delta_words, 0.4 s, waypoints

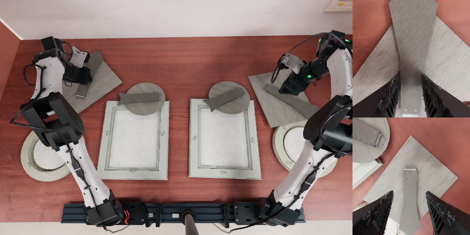R 415 713 393, -21 97 12, 64 4 77, 66. L -400 767 460, 4 95 31, 98 2 -19, 40. Camera 795, -1 94 34, 100 2 0

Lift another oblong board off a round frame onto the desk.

R right 0 open 1 L right 3 down 1 away 2 cw 1 close 40
